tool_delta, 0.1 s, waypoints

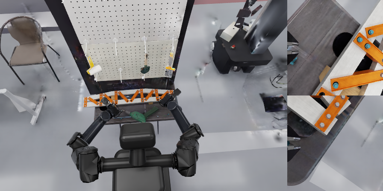R 228 1377 679, 31 91 28, 66 1 -75, 9. L -278 1380 595, -23 93 27, 75 0 66, 9. Camera 1452, -1 87 49, 100 1 0

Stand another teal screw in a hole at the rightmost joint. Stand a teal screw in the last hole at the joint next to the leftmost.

R497466467516529475491 L530528480490530520491
